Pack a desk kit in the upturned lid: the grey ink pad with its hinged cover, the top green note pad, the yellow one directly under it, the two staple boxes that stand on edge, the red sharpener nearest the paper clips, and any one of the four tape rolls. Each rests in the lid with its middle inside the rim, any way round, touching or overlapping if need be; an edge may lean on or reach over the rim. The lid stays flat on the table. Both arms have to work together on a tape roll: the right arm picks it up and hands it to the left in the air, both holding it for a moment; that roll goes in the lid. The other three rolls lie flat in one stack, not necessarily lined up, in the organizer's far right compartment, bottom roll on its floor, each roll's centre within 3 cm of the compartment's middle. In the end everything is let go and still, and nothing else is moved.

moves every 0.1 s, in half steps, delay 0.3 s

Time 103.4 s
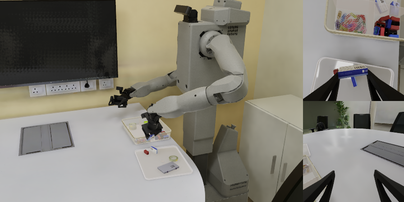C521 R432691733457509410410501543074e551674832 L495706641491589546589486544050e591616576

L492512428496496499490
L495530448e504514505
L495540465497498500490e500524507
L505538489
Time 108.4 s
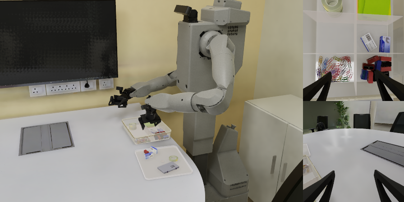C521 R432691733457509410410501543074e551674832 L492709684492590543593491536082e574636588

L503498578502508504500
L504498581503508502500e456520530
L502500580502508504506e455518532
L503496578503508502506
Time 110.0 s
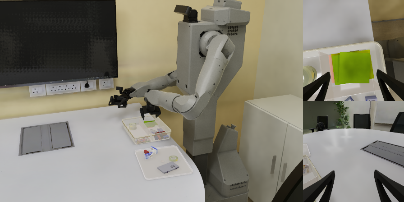C521 R432691733457509410410501543074e551674832 L494714729494589545597495522087e550651610

L496514499
L492510501497500500500
L493512500
L493510500497500500500
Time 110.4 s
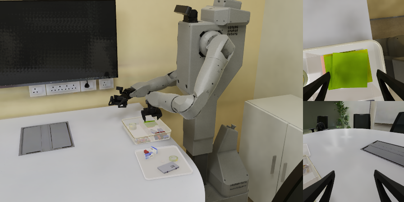C521 R432691733457509410410501543074e551674832 L496718730496590543597494522087e548651612

L494504501
L496500502
hold
hold
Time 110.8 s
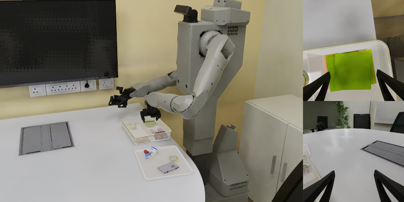C521 R432691733457509410410501543074e551674832 L494719730496591542597494522087e547651613

hold
L499506502497502500500
L500512503494502501500
L500510503
L500510503
L498514499
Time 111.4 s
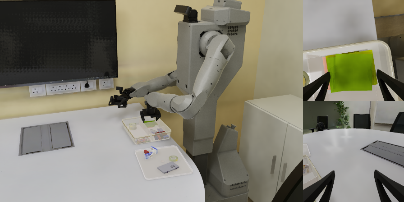C521 R432691733457509410410501543074e551674832 L494720730496591540598495522087e547651613

L498518499
L500512503
L502510501
L501508498
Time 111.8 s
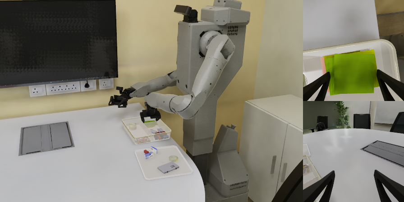C521 R432691733457509410410501543074e551674832 L494722730496592539598496521087e546652614

L500508497
L500506497
L500506497498498499482
L501506498498500499482
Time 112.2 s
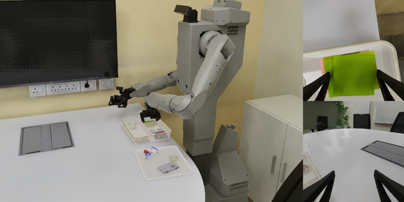C521 R432691733457509410410501543074e551674832 L494723730496592539598496521087e546652614

L503502500498500499491
L504502501500500497495
L504502501500500497495
L504500501500500500495
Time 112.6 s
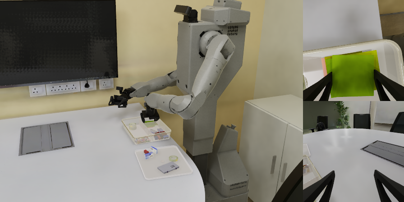C521 R432691733457509410410501543074e551674832 L493723730495592539598497522075e546652614

L504502501500500500505
L504502501
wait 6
L500484500
L496468499503500500500
L493446500513500502500
L486430502523500506500
L482426477523496509500
L491434457521494508500
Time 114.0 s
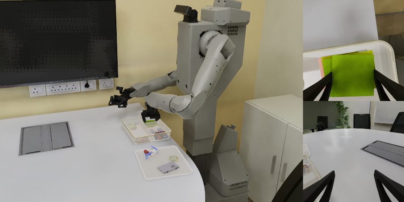C521 R432691733457509410410501543074e551674832 L495722731497592540598494521075e547652614

L502460435512494504500
L502486421503492502500
L501494420500492503500
L502494421500494503500
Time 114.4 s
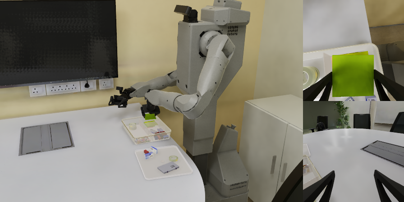C521 R432691733457509410410501543074e551674832 L493709727492585553597495522075e553648606

L504492422502494501500
L500490421500492503500
L498490420500492503500
L500490421500494503500
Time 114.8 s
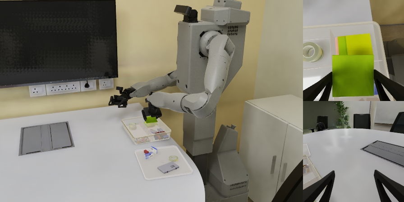C521 R432691733457509410410501543074e551674832 L495709712490584553596494527075e562642596

L498490420500494503500
L498488420500494503500
L498488420499492504500
L495488421499492504500
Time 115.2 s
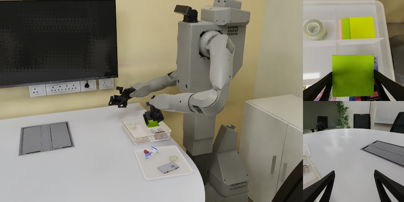C521 R432691733457509410410501543074e551674832 L498710697489584552595494531075e572636589

L497488422500494503500
L498490420499494502500
L495488418498492503500
L496490416498492503500
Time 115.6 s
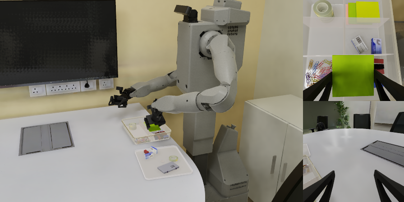C521 R432691733457509410410501543074e551674832 L499710683487584552594494535075e581630583

L497490417498492503500e548474485
L497490417496492502500e545476488
L501494420496494502500
L508500423497494498500
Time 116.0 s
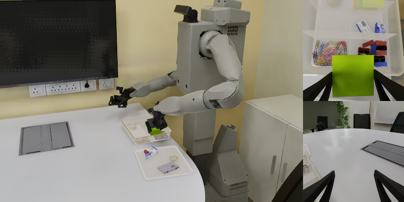C521 R432691733457509410410501543074e551674832 L500709668485585550592494538075e589623579

L502496421497494500500
L498492420496494502500
L499490418496494502500
L496490419494492501500
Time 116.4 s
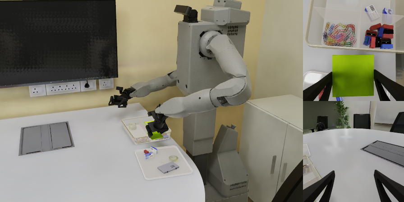C521 R432691733457509410410501543074e551674832 L501709653483586548590494543075e597619577

L497490417494492501500
L498488420496494502500
L496488419495494504500
L496488416493494503500
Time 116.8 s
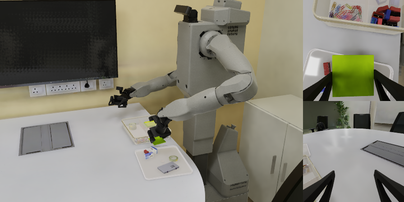C521 R432691733457509410410501543074e551674832 L504710639483588545588493547075e602614576

L496496419494494501500
L494502422494494501500e519496501
L494520439494496501500e508510503
L501540461494498501500
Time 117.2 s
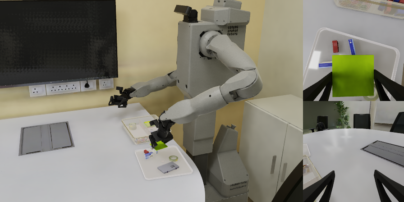C521 R432691733457509410410501543074e551674832 L505710624483589541586493551075e607610575

L512540484
L500530503
L485520507499502502500
L482520502
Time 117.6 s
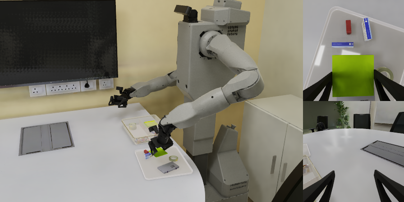C521 R432691733457509410410501543074e551674832 L505715612482591536584495554075e608611575

L486510502
L487506501
L491510499
L491512499499500502500
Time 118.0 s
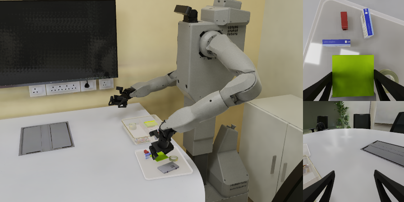C521 R432691733457509410410501543074e551674832 L505720613483592536584494553075e606613576

L490510503
L489508505
L489508502498502503500
L490506500
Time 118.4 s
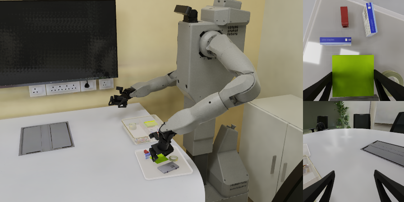C521 R432691733457509410410501543074e551674832 L505723612483592536584494554075e605615576

L490500500499500502516
L490494500500500503516
L490492500500500503511
L490492500
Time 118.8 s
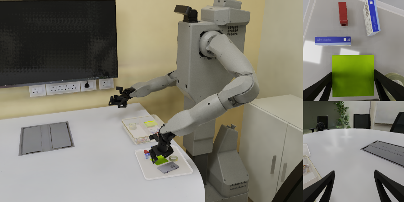C521 R432691733457509410410501543074e551674832 L505726612484592535584494554077e604616577

L490492500
L493494500
L496496499
L497498500
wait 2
L492466504
L487434508
L483434534500504503500
L484456547
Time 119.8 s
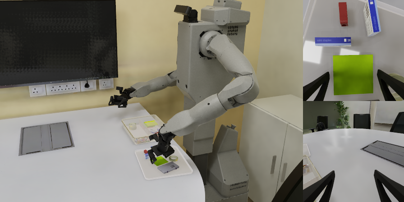C521 R432691733457509410410501543074e551674832 L505725613484592535584495553090e604616576

L494478567502504501500
L504488581503506500500
L501488582502506501500
L498486579502506501500
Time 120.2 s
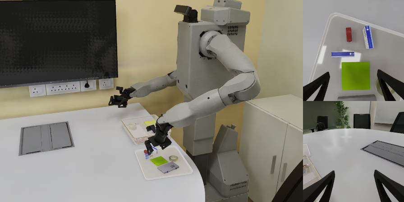C521 R432691733457509410410501543074e551674832 L501714618481592535585497553090e604613576

L499488578503506500500
L498490579503506500500e486530510
L498492579503506500492e485534511
L503498583504506501492
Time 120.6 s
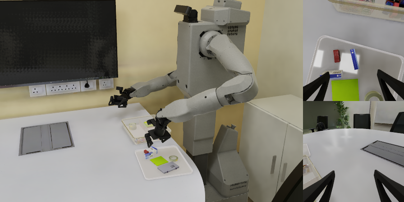C521 R432691733457509410410501543074e551674832 L501711633482591537587497549090e602616576

L505500582504506501500
L499496580503504502500
L499498580504506501490
L500498583504506501490
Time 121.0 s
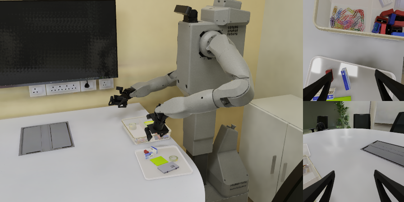C521 R432691733457509410410501543074e551674832 L500709648483590539589497546081e599621578

L499500580504506501495
L499498580504506501500
L499500580504506501495
L498500582506506502494
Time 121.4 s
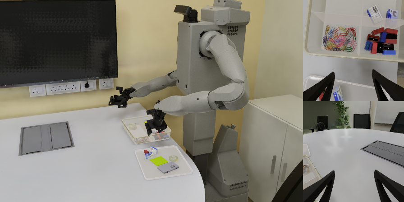C521 R432691733457509410410501543074e551674832 L499709662482589541590498544070e594627581

L500502583506506502491
L501502582504504501495
L501502582504504501491
L500500583506506502494
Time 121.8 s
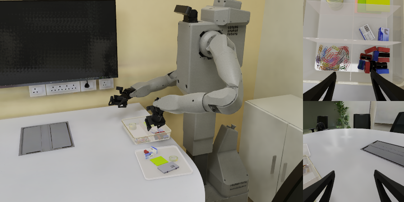C521 R432691733457509410410501543074e551674832 L498708677482588545591498540063e588633584

L501500582506506502491
L499500580503506502495
L501500582503506502491
L500500583506506502494
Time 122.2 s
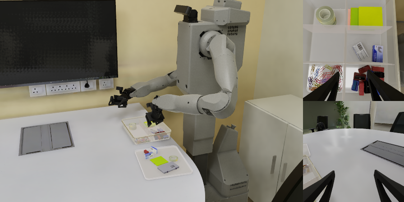C521 R432691733457509410410501543074e551674832 L497709692482586548593498538051e582641589

L499500580506506502491
L499502578504506501495
L496502578503506502491
L496500578503504502494
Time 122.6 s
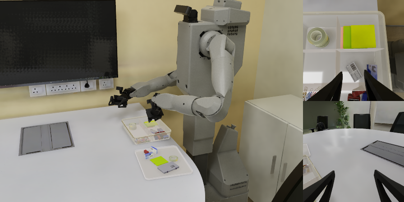C521 R432691733457509410410501543074e551674832 L497708707482584551594499534039e576648596

L498502579503504502489
L501504574504506501492e458522539
L501506550e464508523
L496514529498502499500
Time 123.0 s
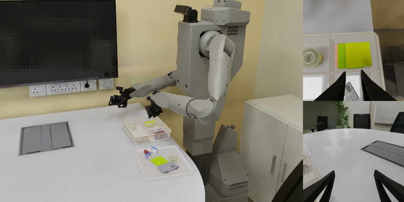C521 R432691733457509410410501543074e551674832 L496708721482582554595500532026e569654604

L487522515494500501500
L492530511493500500500
L498520513
L500516507496500499500e476492503
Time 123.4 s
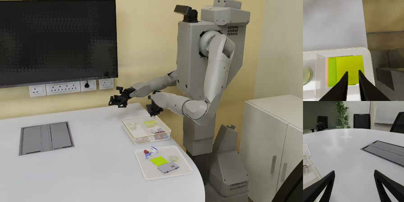C521 R432691733457509410410501543074e551674832 L497711731485582555596498529020e564657609

L499516502e474486499
L497516498494502498500
L490510497
L493512500494500501500
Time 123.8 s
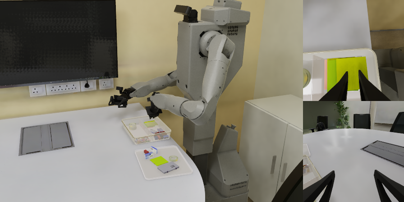C521 R432691733457509410410501543074e551674832 L497715733485584552596499529020e561658611

L498514499
L500514500
L500508500e487492498
Le487490498
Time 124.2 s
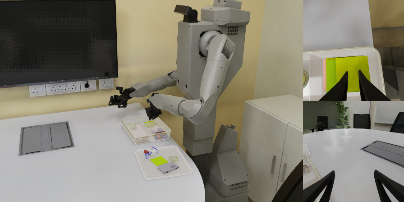C521 R432691733457509410410501543074e551674832 L496717732485585550596500529020e558657611

hold
L491494499
L494496498
hold
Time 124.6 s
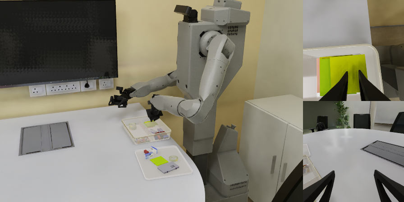C521 R432691733457509410410501543074e551674832 L498720732487586549596498529020e557656611

hold
hold
L497512500495500497500
L496526499489500495500
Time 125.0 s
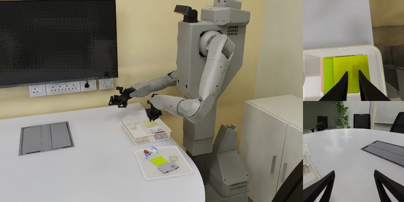C521 R432691733457509410410501543074e551674832 L497719732486586549596499529020e557656611

L494528501491500496500
L500522503
L501512498
L502510497
L497508490
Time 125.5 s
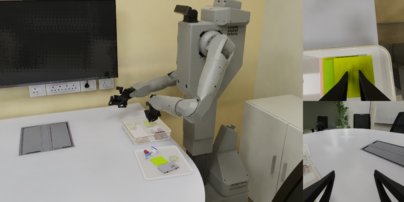C521 R432691733457509410410501543074e551674832 L495722732487588546596499529020e554657613

L493508485
L490510483
L487508484
L485508480
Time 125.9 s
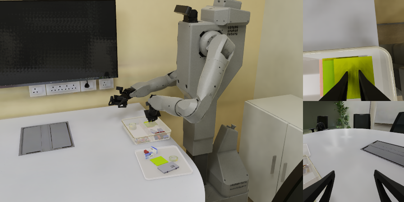C521 R432691733457509410410501543074e551674832 L495722733487588546596499529020e554657614

L485510477
L488510479
L494510484
L498510486e497492493
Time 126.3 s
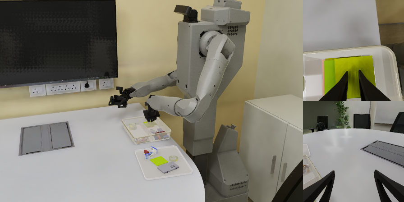C521 R432691733457509410410501543074e551674832 L493722732488587547596498528020e553656613

L499510487e497492493
L499508487
L498508489
L500506493
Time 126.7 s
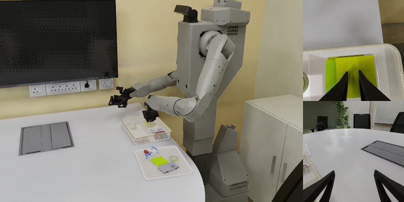C521 R432691733457509410410501543074e551674832 L492722731488587547596498528020e552655613

L502506494
L502506494
L502506494
L501488496
L501472496
L501472498498500499520
L502472511502504501520
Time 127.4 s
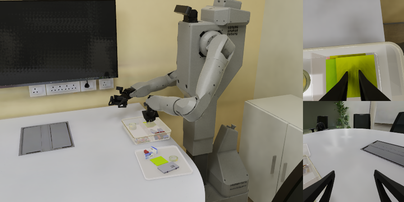C521 R432691733457509410410501543074e551674832 L492723730487588546596499528020e552654612

L503474517502504501531
L502472521502506501521
L504474522502506501530
L501474523502506501520
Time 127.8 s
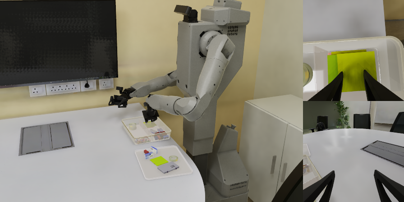C521 R432691733457509410410501543074e551674832 L492721727487590542596499529043e552653611

L504482522500506500511e475488507
L505492521e475490507
L501498520501502498500
L499500519498502499500
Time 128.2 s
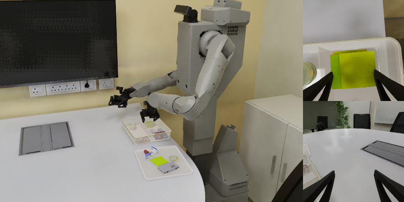C521 R432691733457509410410501543074e551674832 L492720727488591540596500528077e550652611

L502496518
L502488521
L504486518506502499500
L503486517506502499500
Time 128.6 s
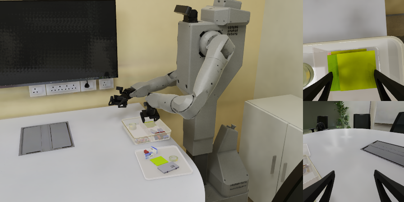C521 R432691733457509410410501543074e551674832 L492722727489592537596500528078e547651612

L503486517504502501500
L504488518504504501500
L504490515
L500490510
L501494506
hold
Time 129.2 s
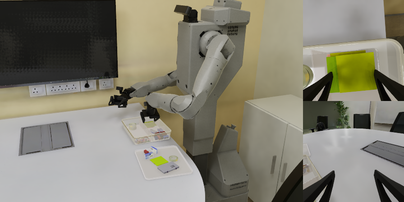C521 R432691733457509410410501543074e551674832 L492721728489592537596500527078e547651613

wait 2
L506508499500500500507
L508512499500500500507
L510514497
L507516497
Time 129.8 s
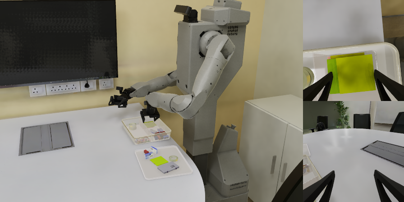C521 R432691733457509410410501543074e551674832 L492720729489592538596500526079e546651613

L504518498
L501520496
L499520494
L500514497
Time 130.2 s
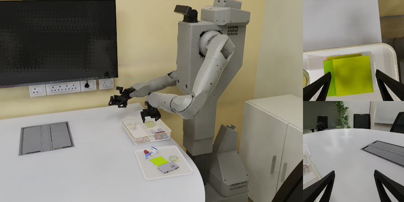C521 R432691733457509410410501543074e551674832 L493721730490591539597500526084e547651613

L500508497
L500506497
L501506498
L501506498497500500486
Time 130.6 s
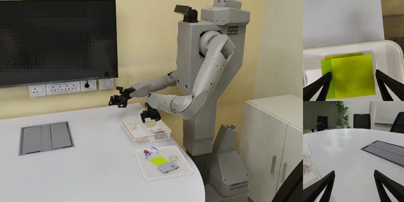C521 R432691733457509410410501543074e551674832 L493724730490591539597500526084e547652613

L501506498497500500486
L504504498498500499492
L504504498498500499494
L504504498498500499494
L502504497498500499494
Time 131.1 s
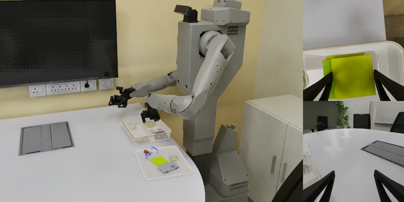C521 R432691733457509410410501543074e551674832 L493724730488592539596501526076e547652614

L504504498498500499504
L502504497
L502502497
L501502498
L500486497
L496472495
L495448497506500502500
L488426499513500506500
L489418485514498508500
L491420471514496508500
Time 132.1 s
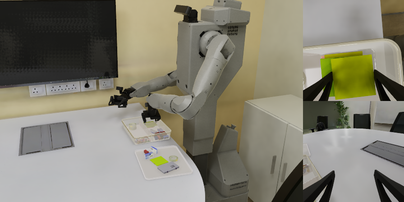C521 R432691733457509410410501543074e551674832 L495723729491592537597499526076e547651613

L503450448508494506500
L510478431504494505500
L512488425502492504500
L513490423502492504500
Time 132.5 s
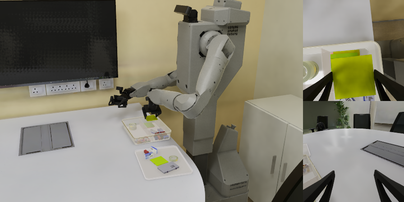C521 R432691733457509410410501543074e551674832 L495710726488589544596499527076e551647606

L512488428502492504500
L514488429502494504500
L514488429502494504500
L512486428502492504500
